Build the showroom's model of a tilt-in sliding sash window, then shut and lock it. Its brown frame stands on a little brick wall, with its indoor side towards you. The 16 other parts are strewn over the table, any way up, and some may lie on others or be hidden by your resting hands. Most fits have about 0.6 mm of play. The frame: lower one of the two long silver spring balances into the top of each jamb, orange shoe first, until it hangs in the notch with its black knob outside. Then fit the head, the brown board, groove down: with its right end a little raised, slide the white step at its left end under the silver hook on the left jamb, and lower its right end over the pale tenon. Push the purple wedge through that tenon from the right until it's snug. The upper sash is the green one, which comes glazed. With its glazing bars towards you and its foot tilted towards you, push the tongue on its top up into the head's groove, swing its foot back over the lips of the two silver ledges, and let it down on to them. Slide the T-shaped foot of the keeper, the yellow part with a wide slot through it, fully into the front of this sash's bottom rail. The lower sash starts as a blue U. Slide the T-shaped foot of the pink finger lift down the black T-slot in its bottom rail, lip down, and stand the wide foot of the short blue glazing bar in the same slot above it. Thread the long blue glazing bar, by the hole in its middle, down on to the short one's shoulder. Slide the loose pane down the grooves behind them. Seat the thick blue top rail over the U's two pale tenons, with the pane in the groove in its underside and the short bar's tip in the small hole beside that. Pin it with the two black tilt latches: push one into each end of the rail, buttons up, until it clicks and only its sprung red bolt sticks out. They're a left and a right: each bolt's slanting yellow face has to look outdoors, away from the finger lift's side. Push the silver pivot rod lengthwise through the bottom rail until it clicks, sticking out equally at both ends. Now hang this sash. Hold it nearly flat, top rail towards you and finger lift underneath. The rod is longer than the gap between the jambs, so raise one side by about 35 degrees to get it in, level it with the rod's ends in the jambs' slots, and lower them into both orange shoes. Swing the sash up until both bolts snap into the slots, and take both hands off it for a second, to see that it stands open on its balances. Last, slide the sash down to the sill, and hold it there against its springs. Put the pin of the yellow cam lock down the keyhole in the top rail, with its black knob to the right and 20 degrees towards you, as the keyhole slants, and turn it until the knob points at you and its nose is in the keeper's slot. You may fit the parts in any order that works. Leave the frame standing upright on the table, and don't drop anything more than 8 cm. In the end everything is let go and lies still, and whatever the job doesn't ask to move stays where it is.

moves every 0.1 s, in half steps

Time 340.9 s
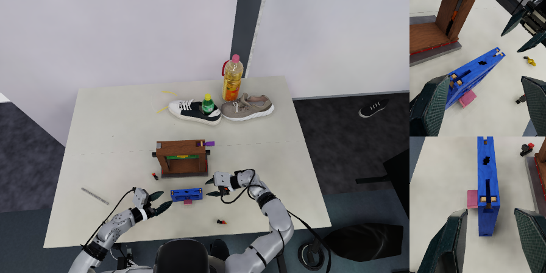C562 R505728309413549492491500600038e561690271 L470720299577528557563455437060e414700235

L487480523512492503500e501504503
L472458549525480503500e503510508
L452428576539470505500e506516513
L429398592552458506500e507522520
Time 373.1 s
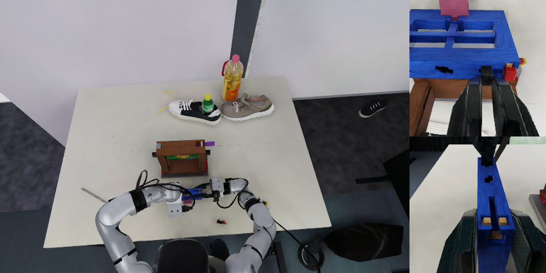C562 R493734308401512492492498600022e553708273 L476729308498597526400500493008e437675276

L512498498
L509498499
L509498499
L509498499
L509498499
L509498499
L509498499
L509498499
L509498499
L509498499
L509498499
L502500501501498498493
L496502500502496501493
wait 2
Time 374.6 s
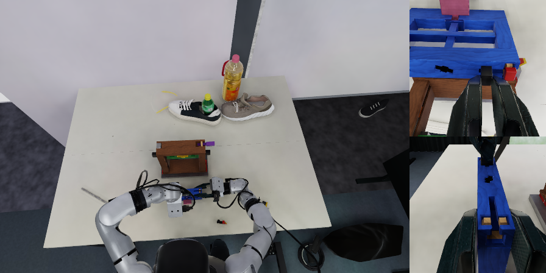C562 R493734308401512492492498600022e553708273 L476729308498596526400500492008e437675275

L497502501499500502514
L497502501499500502508
L496502500
L491500501
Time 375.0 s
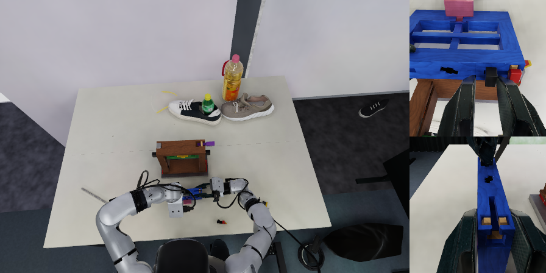C562 R493734308401512492492498600022e553708273 L477730308500596526400501493017e437675276

L493500501
L493500501
L493500501
L494486498
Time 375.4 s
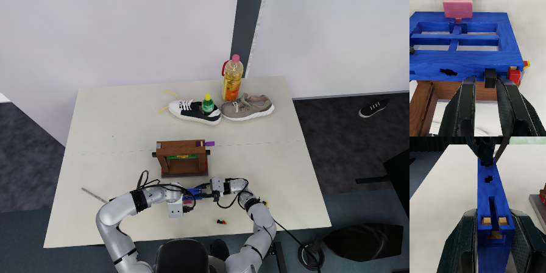C562 R493734308401512492492498600022e553708273 L477730307499597526400501494016e437675276

L496474494
L499462491
L502460490
L500472494
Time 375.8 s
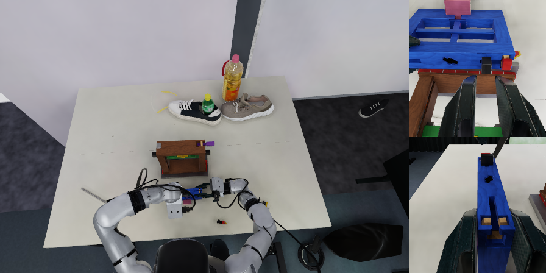C562 R493734308401512492492498600022e553708273 L477724306498597526400500493016e437673275

L499486497e500486494
L500496500
hold
hold
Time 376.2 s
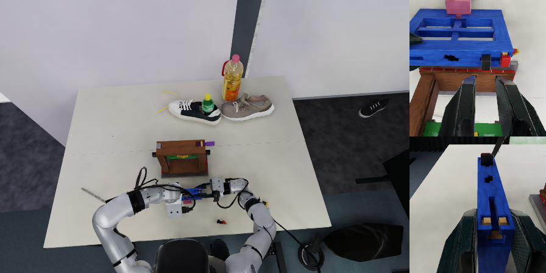C562 R493734308401512492492498600022e553708273 L477723306498597526400500493016e437671274

hold
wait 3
R500500500500500500514
R500500500500500500514
R500498500500500500511
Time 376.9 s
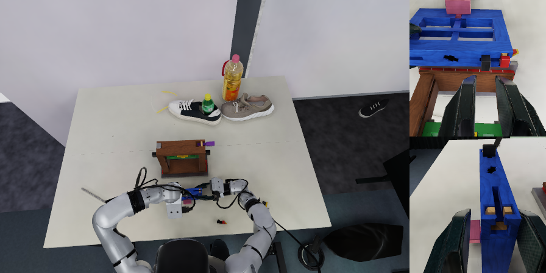C562 R493737308401515492492501600034e553708273 L477723306498597526400500493016e437671274

R499488504505500504500
R499488504505500504500
R499488504
R499490504
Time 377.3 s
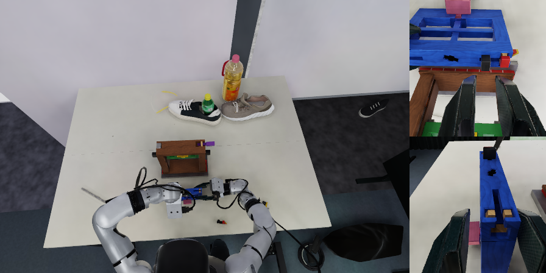C562 R493736308401514492492499600035e553708273 L477723306498597526400500493016e437671274

R519490506
R541490506
R557490508
R561494505
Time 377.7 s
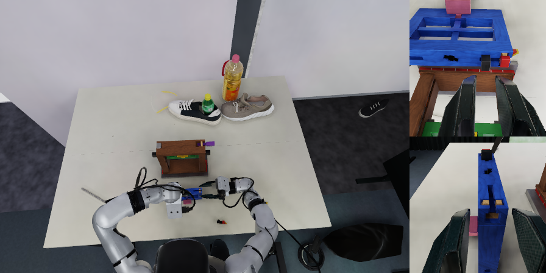C562 R499734309401513492492498600035e555707272 L477723306498597526400500493016e437671274

R549502492499504493507
R539510477498506484507
R533520455498506473500
R530532441494504465500
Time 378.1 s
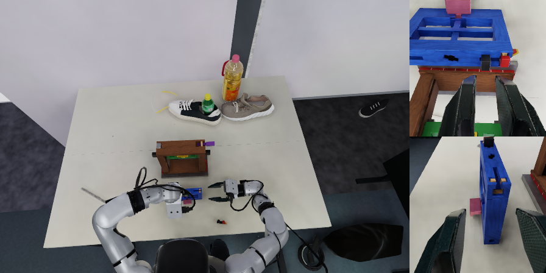C562 R507734307402521497496498600041e561703268 L477723306498597526400500493016e437671274

R533536434493506463500
R535538430492506462500
R537538429492506460500
R536538432493506463500
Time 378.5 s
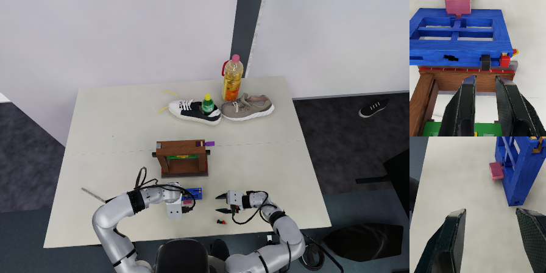C562 R515738296411545502502499600041e569692259 L477723306498597526400500493016e437671274

R525530450495504474500
R522528457494504478500
R524526462494504478500
R526524461494504476500
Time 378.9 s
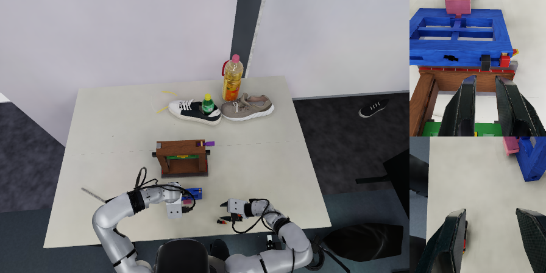C562 R519741290417555504505500600041e571686254 L477723306498597526400500493016e437671274

R521522463495504481500
R519522469495504485500
R518520473494504487500
R516518476494502487500
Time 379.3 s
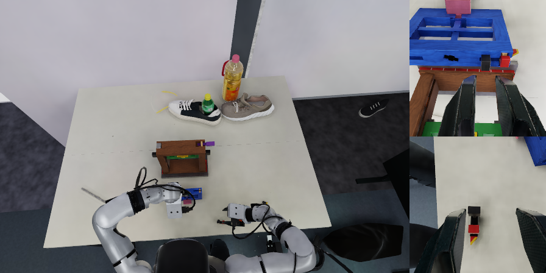C562 R521743286422563506507500600041e572683251 L477723306498597526400500493016e437671274

R516518476494502487500
R516518476496502490500
R518516477496504488500
R515516480495502491500
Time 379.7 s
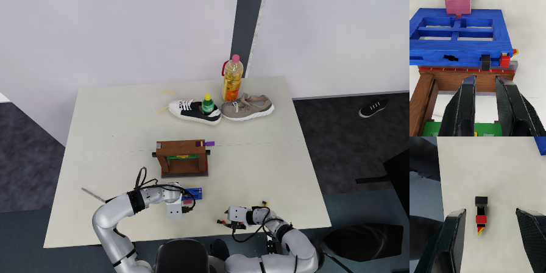C562 R523744284426567507508499600041e572681249 L477723306498597526400500493016e437671274

R510514485496500494500
R508512490
R508512490
R506510490
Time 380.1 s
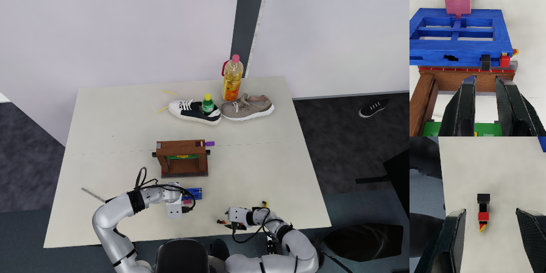C562 R524744283426567507508499600041e572681249 L477723306498597526400500493016e437671274

R506510490
R505508493
R504506495
R503502499
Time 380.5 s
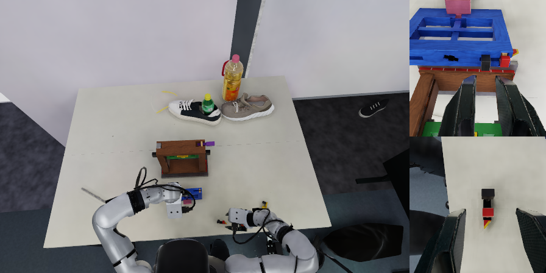C562 R524745282427568506508501600041e572681249 L477723306498597526400500493016e437671274

hold
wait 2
R484516502500502500495
R468532504501502498495
R465536501
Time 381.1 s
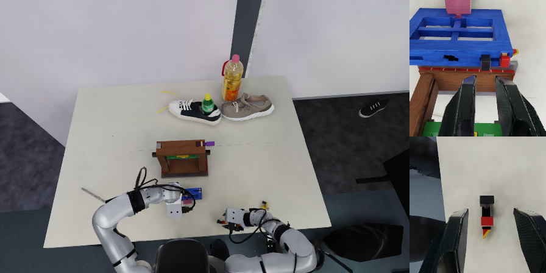C562 R521748283427568507509501600037e572683251 L477723306498597526400500493016e437671274

R474530500
R480522501
R483518500
R491510501
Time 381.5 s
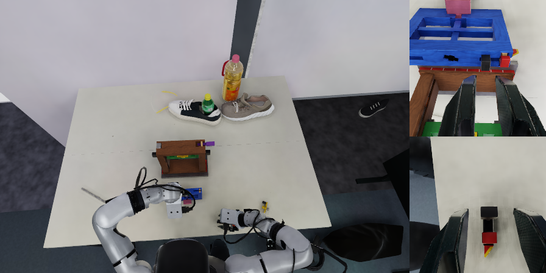C562 R517752283428569507510500600037e571687254 L477723306498597526400500493016e437671274

R496504499
hold
hold
R498502499500500500463
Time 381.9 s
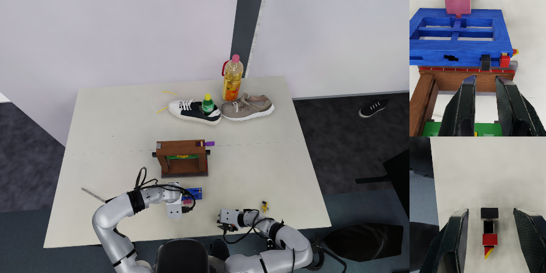C562 R517752283428569507510500600029e571687254 L477723306498597526400500493016e437671274

R498502499500500500463
R499500497500500500478
R499500497500500500487
R499500497500500500487
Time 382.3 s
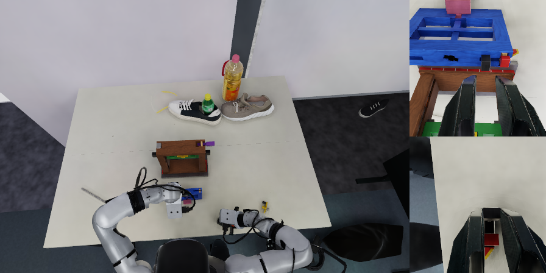C562 R517753283428569507510500600013e571687254 L477723306498597526400500493016e437671274

R500500500500500500487
R500486500
R500472500
R498454499
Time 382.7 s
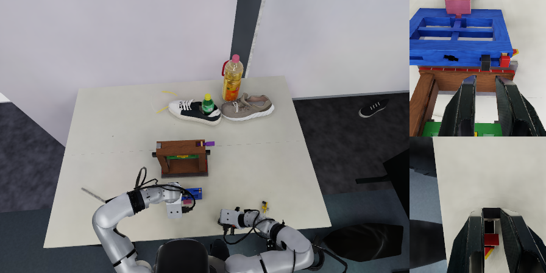C562 R518750282429570507510500600013e571685253 L477723306498597526400500493016e437671274

R495442502
R492458503
R492478503
R495490502
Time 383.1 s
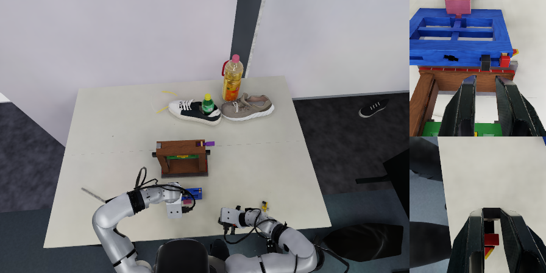C562 R518745282429570507510501600013e571682251 L477723306498597526400500493016e437671274

R496492505
R496492505
R496492505
R498494506
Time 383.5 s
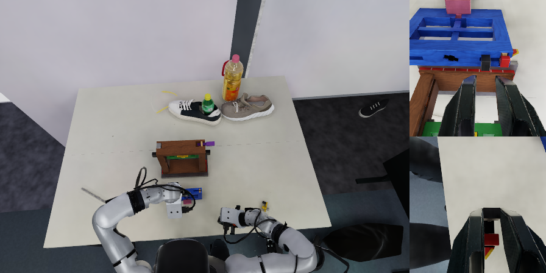C562 R517744283428569507510500600013e571681251 L477723306498597526400500493016e437671274

R499496504
hold
hold
hold
R495488524500496500490 L502496494496494488528
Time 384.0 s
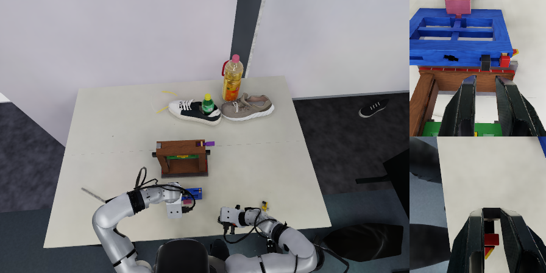C562 R517744283428569507509500600013e571682252 L476723306499597526400501492022e436671274

R490476546500490500490 L504494489491488475528
R487468564501488498490 L509492484487484467516
R489466569501488498490 L511492483487484469500
R493472560501492498490 L510492485489486474500
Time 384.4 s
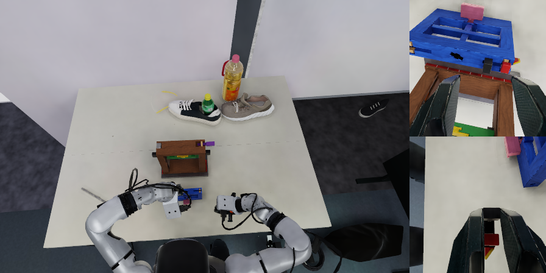C562 R514738293427568501500499600013e569684258 L477722304512597521403516482043e432672271

R494470562501492498490 L506492485489486474500
R491466565500490500490 L504492484488484471500
R491468561500492500490 L506492485488486476500
R497472557503494499490 L504490484487486473500
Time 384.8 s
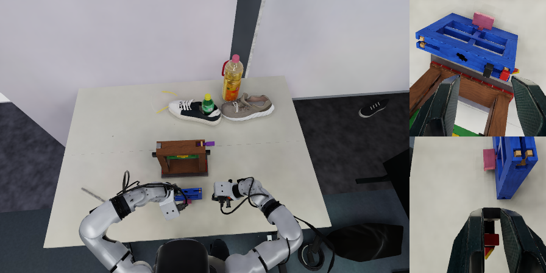C562 R511734302427568496494500600013e566686265 L476720302523596517408527472043e428672268

R495472554503494499490 L500488483485482468500
R485478542503494499490 L495488481482478465500
R481484527 L498486478480478464500
R473490513 L494486476477478465500
